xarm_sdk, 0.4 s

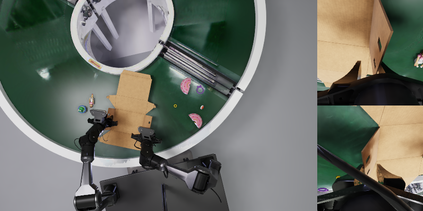R 303 -5 88, 45 -8 -89, 44 89 14, 27. L 433 182 93, 48 -28 -83, 37 92 -10, 28. Camera 380 -85 1189, 4 -2 -100, -26 -97 1
right.set_servo_cartesian([303.0, -5.1, 88.3, 171.1, 25.8, 149.5])
right.set_gripper_position(276)
left.set_servo_cartesian([432.8, 181.9, 92.9, -172.8, 33.3, 162.3])
left.set_gripper_position(286)

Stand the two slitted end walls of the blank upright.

right.set_servo_cartesian([308.9, 15.6, 91.7, 177.5, 28.1, 153.9])
right.set_gripper_position(189)
left.set_servo_cartesian([423.0, 164.0, 86.3, -181.9, 34.2, 156.7])
left.set_gripper_position(180)
